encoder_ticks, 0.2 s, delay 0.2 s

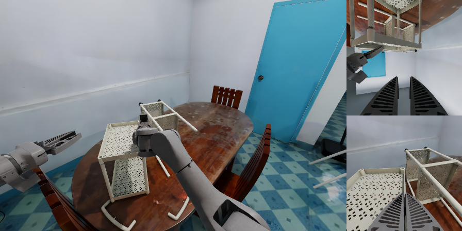R joints -22 14 -38 -93 37 -55 -48, 681 183 295, 83 25 -49, 26 -96 -5, 2. L joints 120 62 -47 -107 108 18 29, 514 416 398, 90 -42 -4, 42 91 0, 29. Base. Camera 45 24 729, 89 -1 -45, 0 -100 1
1797,2205,1615,988,2465,1425,1497,2,3412,2750,1510,830,3278,2258,2383,29,0,0,2048

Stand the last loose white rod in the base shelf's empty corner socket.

1794,2203,1614,990,2461,1429,1502,0,3412,2750,1510,830,3278,2258,2383,30,0,0,2048
